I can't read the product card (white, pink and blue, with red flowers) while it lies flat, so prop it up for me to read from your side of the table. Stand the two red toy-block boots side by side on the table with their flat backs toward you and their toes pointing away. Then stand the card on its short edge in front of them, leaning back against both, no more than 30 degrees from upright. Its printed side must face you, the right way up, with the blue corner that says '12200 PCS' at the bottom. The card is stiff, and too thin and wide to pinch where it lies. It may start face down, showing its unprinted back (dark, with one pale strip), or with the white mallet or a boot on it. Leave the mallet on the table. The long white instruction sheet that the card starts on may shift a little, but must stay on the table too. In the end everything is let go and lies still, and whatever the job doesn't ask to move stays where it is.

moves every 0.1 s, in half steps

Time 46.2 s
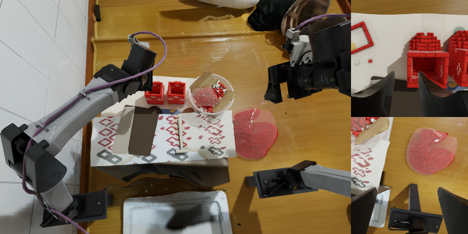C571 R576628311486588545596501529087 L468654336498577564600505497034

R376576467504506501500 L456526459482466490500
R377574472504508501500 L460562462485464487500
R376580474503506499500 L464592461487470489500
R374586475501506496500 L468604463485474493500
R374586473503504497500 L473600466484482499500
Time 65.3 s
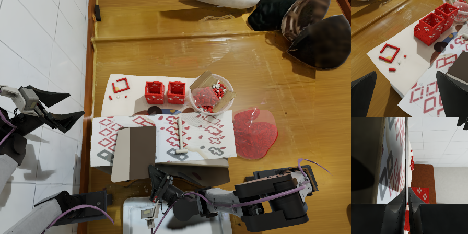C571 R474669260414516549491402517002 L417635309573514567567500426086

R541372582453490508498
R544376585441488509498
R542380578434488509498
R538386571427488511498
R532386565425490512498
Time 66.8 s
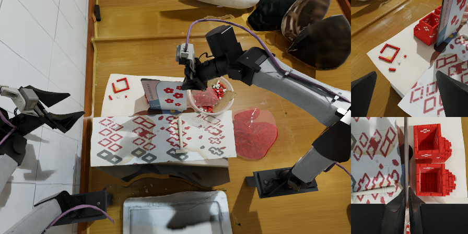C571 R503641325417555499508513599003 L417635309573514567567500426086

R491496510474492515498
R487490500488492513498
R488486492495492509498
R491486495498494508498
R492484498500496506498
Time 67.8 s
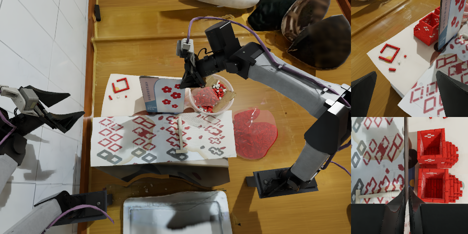C571 R502641326414550492503521598003 L417635309573514567567500426086

hold
hold
hold
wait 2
R501500504
R501502509
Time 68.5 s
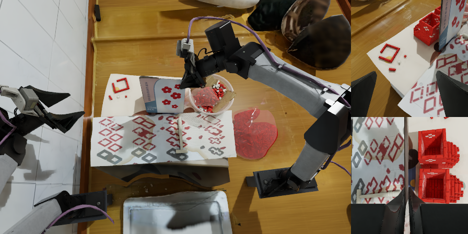C571 R502641326414550491503522598003 L417635309573514567567500426086

R502506520
R504508526
R504510528502502501498
R504512526
R501510517
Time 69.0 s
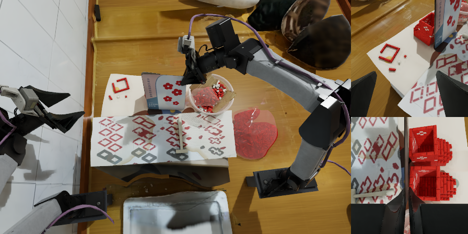C571 R503643330414550492504523597003 L417635309573514567567500426086

R498510512
R499510510
R499510510
R499510510
R500512508
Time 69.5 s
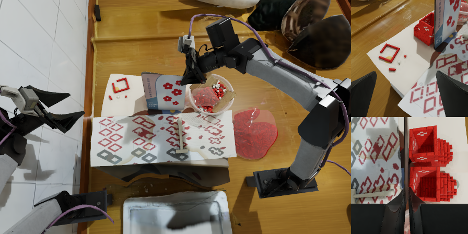C571 R502643331414549491503523597003 L417635309573514567567500426086

R500510508
R502512507
R503512505
R503512505
R503512503
R503512503
R503512503
R504510501
R504510501
R504510501
R504510501
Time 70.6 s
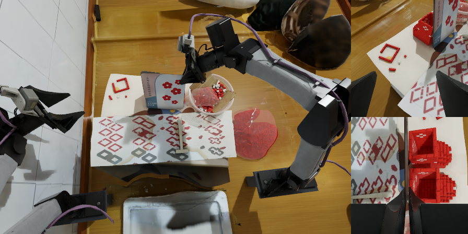C571 R502643331413548491502522598002 L417635309573514567567500426086

R504510501
R502510501
R502510501
R502510501
R502510501
R504510501
R502510501499500496540
R502510501499500496540
R501504496497500497530
R497482489
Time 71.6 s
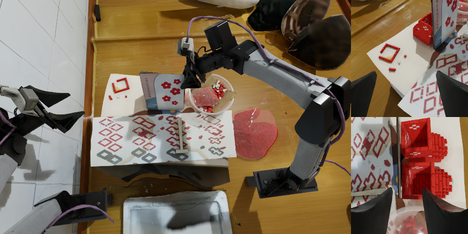C571 R503648333415553494505520598043 L417635309573514567567500426086

R495474488496498505500
R495472488498498508500
R495472490498498508500
R495474490498498506500
R502476492
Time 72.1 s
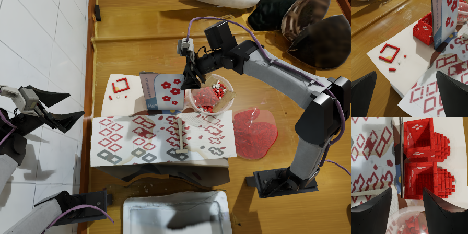C571 R503648332415552492504522598044 L417635309573514567567500426086

R512476495
R533478494
R556484495
R579490489
R589492484
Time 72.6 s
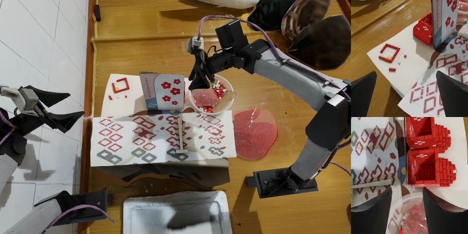C571 R512646331415552493506524597044 L417635309573514567567500426086

R594492473505496504500
R598490468507494504500
R578492472507494504500
R557492480510494503500
R528496486508492502500
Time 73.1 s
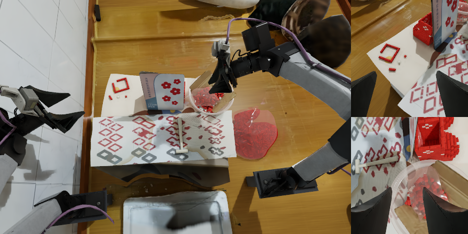C571 R529644326414551493506524597044 L417635309573514567567500426086

R513500492506494502500
R506502495506496502500
R506502495
R505500497
R504498499
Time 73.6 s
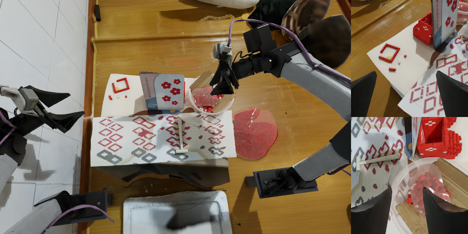C571 R530644325414551492504523597044 L417635309573514567567500426086

hold
hold
hold
hold
hold
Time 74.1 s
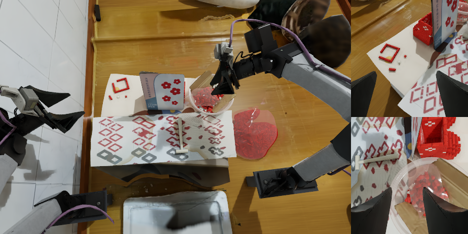C571 R530644325414551492504521598044 L417635309573514567567500426086

hold
hold
hold
hold
hold
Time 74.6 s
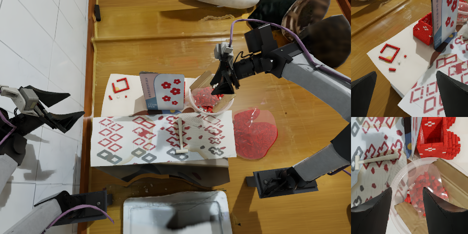C571 R530644326414550492504521598044 L417635309573514567567500426086

hold
hold
hold
hold
hold
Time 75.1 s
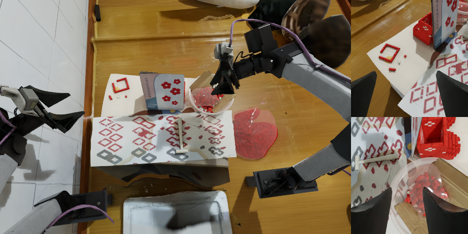C571 R530644326414550492504521598044 L417635309573514567567500426086

done
